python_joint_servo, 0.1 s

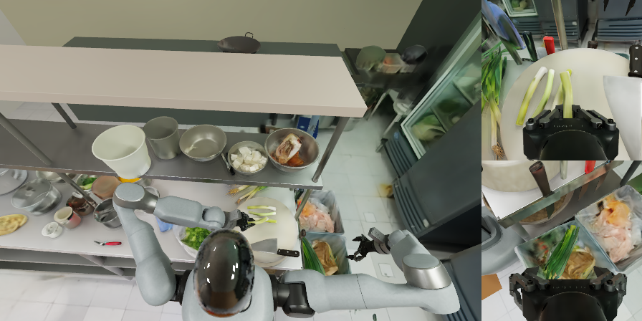R joints -72 -31 -20 87 61 18 -49, 269 -585 97, 20 32 -93, 84 -55 -1, 100. L joints -35 -51 90 -128 -90 24 -18, 358 -96 153, 29 -65 -71, -96 -25 -16, 15. Camera -116 -41 1249, 63 3 -77, 5 -100 0
right.servo_j([-1.251, -0.533, -0.347, 1.526, 1.058, 0.313, -0.858])
right.gripper.move(0.100)
left.servo_j([-0.617, -0.895, 1.566, -2.229, -1.565, 0.422, -0.309])
left.gripper.move(0.015)

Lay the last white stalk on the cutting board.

right.gripper.move(0.101)
left.servo_j([-0.624, -0.928, 1.594, -2.167, -1.442, 0.406, -0.146])
left.gripper.move(0.000)
